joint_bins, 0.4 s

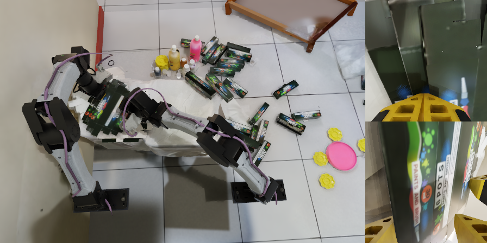R joints 52 138 102 -5 -11 -99, 360 207 36, 31 70 -64, 25 59 77, 50. L joints 4 131 108 -69 2 35, 433 334 33, -3 -4 -100, -52 -85 5, 0. Camera 33 -8 846, 31 -2 -95, -5 -100 0

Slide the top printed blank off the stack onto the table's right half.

126 118 89 190 122 133 67 128 128 128 128 128 128 0
